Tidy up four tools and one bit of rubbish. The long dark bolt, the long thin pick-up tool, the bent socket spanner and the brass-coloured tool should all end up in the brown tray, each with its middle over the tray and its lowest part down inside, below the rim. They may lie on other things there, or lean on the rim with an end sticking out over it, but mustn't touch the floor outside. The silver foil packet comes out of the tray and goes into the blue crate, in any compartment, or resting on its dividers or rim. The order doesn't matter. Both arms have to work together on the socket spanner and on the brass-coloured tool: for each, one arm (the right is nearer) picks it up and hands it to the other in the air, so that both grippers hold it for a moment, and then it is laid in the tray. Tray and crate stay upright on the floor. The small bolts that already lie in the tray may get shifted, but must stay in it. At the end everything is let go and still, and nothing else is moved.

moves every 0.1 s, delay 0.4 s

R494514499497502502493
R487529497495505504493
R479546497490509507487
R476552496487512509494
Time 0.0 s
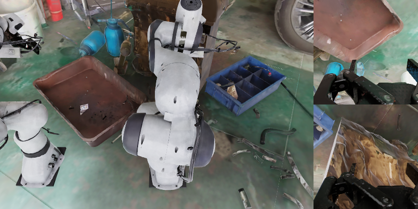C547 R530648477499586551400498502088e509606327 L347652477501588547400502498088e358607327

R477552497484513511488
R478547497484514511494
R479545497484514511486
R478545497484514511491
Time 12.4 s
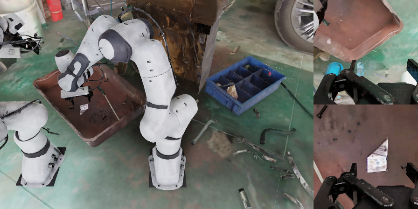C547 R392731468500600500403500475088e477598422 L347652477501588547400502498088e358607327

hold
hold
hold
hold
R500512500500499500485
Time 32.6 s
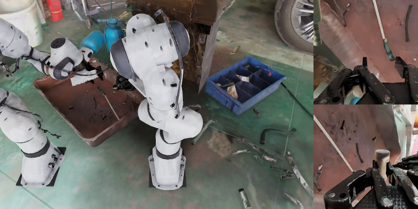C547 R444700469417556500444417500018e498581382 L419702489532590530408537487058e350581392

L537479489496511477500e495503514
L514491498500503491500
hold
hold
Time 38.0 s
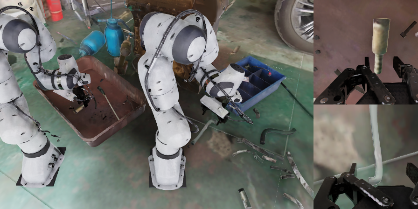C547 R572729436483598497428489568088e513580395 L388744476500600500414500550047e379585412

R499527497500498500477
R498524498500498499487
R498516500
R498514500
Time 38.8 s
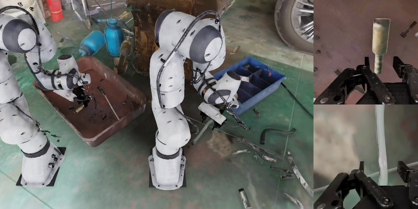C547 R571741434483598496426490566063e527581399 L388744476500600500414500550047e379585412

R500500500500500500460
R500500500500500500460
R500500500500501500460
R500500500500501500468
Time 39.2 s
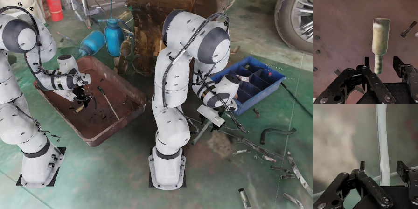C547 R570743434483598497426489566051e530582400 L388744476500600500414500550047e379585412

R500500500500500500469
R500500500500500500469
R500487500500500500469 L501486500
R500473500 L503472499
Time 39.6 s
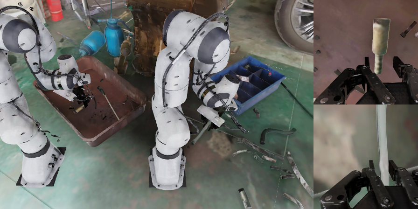C547 R570743434483598497426489566031e528582399 L388744476500600500414500550047e376584411

R487459509501499502490 L520460493497497493500
R473456518502498504490 L534460489494495488500
R457468528503496506490 L544462488492494483500
R449479532504495507490 L544464490492492482500
R443489533505494509490 L542463490492492480500
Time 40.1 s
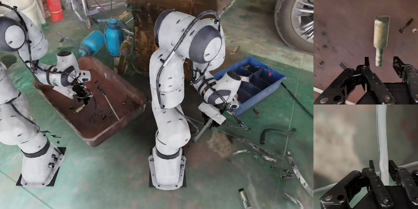C547 R569734435482598497426489566031e518581397 L392734476504600500413504549047e366582406

R444488532506494509490 L539464489491492480500
R444486529506494510490 L540464490491492480500
R442486529506493511490 L542464490491492480500e474508497
R441486527506493512490 L542464490492493481506e477508498
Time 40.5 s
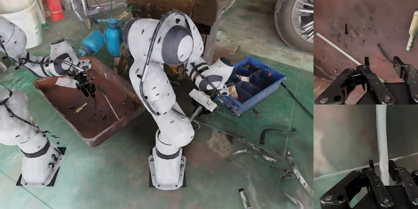C547 R549724448472596500423478559031e501581390 L410718472531595491413532537047e346582399

R442486526506493512490 L541464490493494483506
R441485523506492511490 L533471492495495489500
R440484523506492511490 L524479495497497493500
R439484521506493512490 L511492498
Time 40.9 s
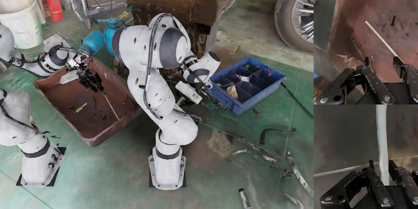C547 R525718459457590504422461549031e497582384 L427702467558580486423560522048e333585396

R440484519507493512490e509498497 L504497499
R440484516506493512490
R439483515506493511490
R438483513505494510490
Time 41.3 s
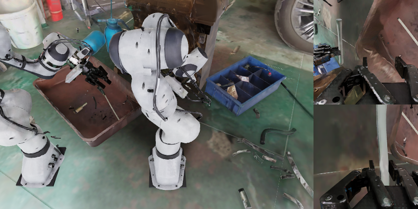C547 R499711468442581505425444535031e497582382 L438693465568571485430570516053e328587396

R438484511505495510490
R438485507504495509490
R439486505504495508490
R453496502503497505490
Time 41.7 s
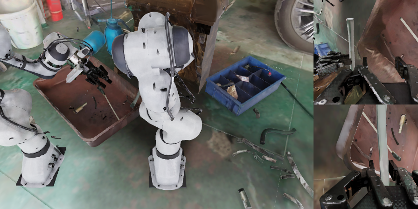C547 R474704473429570505432430522031e499581381 L438693465568572485430570515053e328588396

R466505501502499503490
R487507500
R496502502 Le504498498
R501498502 Le504498498
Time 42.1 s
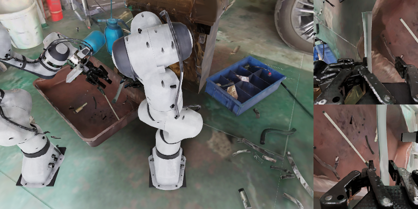C547 R449699474421562503439422513031e500581382 L438693465568572485430570515053e328588396

hold
hold
hold
hold
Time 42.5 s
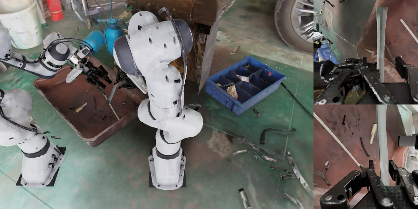C547 R446701475421561503440421513031e500581384 L438693465568572485430570515053e328587396

hold
hold
hold
hold
L509514497
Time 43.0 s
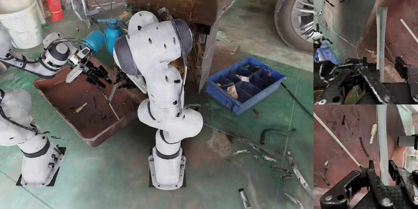C547 R446700475421561503440421513031e500581384 L438693465568572485430570515053e330587397

L518527493
L522530494
L518520497
L508507501500499499460
L502503501500499500460
L500500500500500500460
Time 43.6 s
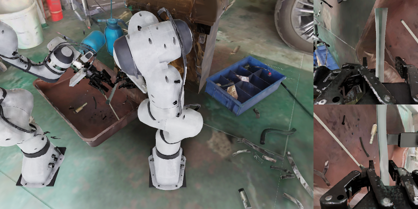C547 R446700474421561503440421513031e500581384 L444702463568572485429569515053e334586403

L500500499500500500461
L500500500500500500471
L500501500500500500479
L500501500500500500479
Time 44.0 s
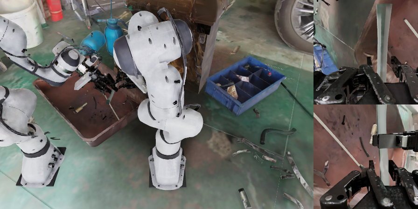C547 R446700474421561503440421513031e500581384 L445703463568572486430570515029e337586406

R500500500500500500524 L500500500500500500479
R500500500500500500524
R509493500500500500526
R517488500500500500518
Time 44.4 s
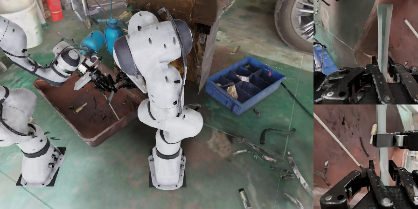C547 R446700474421561503440421513031e500581384 L446703463568572485430570515021e337586406

R528479498500500500525 L485505500501500502490
R532477496500500500517 L469511500502501504490
R528480497500499500531 L449518503503501508490
R520486498499499500523 L442519505504502511490
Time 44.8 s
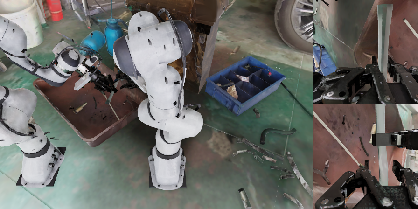C547 R449698475421561503440421513056e499581381 L445704463568572486430569515021e337586405

R508495500499500500514 L439521511505502515490
R503498500500500500505 L440521513505503516490
R499502499 L442521519506503517490
R499502499 L442521522506503518490
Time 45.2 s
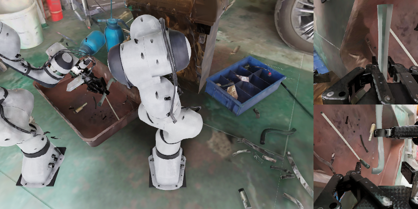C547 R460689474420561503440421513083e498582374 L427710464560579488423561519021e336585400

L444520527507502518490
L446520529506502518490
L448521533506502517490
L449522536506503516490
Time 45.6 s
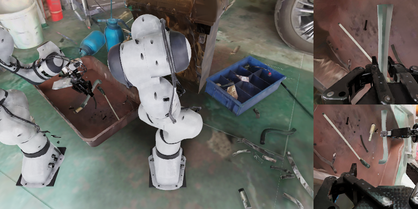C547 R461689474420560503440421513088e498582373 L399720473536593495411536528021e343582396

L454523540505502514490
L458525539504502512490
L474526530503502508490
L487528518502501505490
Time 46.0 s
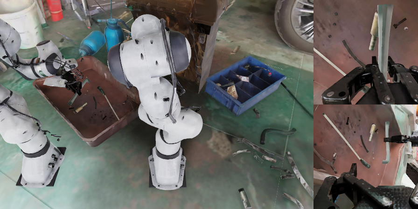C547 R461689474420561503440421513088e498582373 L377729487513599503406511533021e360583405

L497521506
L497514503e504508515
L500507501500500499518e497503507
L500504500500500499518
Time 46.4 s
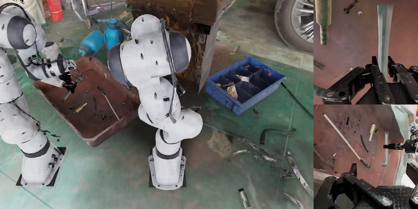C547 R461689474420561503440421513088e498582373 L368738497502600506406500535021e376586416

L500501499500500500518
L501501499499500500510
hold
hold
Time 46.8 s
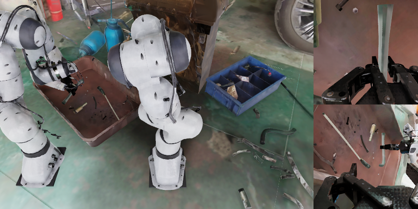C547 R461689474420561503440421513088e498582373 L367741498502600507406500535029e380589421

hold
hold
L500488499
L500475498
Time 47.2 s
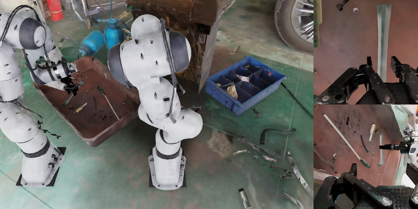C547 R461689474420561503440421513088e498582373 L367741498503600507406500535039e379588420

L501456501500500499514
L499451503500500499514
L499466503499499500511
L500468507499499500519
L502463514500500501517
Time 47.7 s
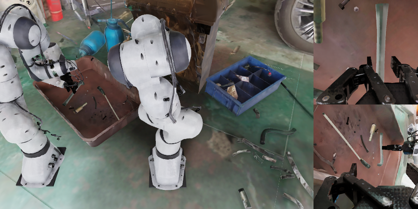C547 R461689474420561503440421513088e498582373 L367733498502600507406500535042e373586415

L502460516500500500531
L498469510499500500522
L501490504500500500514
L503497501500500501505
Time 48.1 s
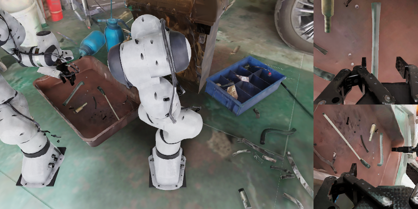C547 R461689474420561503440421513088e498582373 L368717503502600507406500534065e357582405

hold
hold
hold
hold
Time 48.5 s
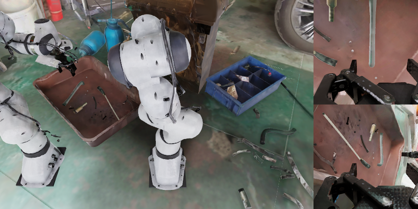C547 R461689474420561503440421513088e498582373 L368709505503600506406500534088e351581401

hold
hold
hold
hold
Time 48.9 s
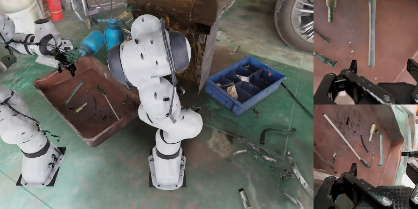C547 R461689474420561503440421513088e498582373 L367709505502600506406500534088e351581401

hold
hold
hold
hold
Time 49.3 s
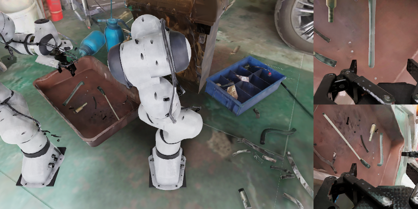C547 R461689474420561503440421513088e498582373 L367709505502600507406500534088e351581401

hold
hold
hold
hold
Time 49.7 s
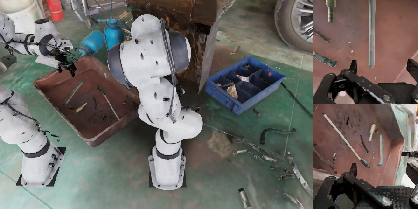C547 R461689474420561503440421513088e498582373 L367709505502600507406500534088e351581401

done
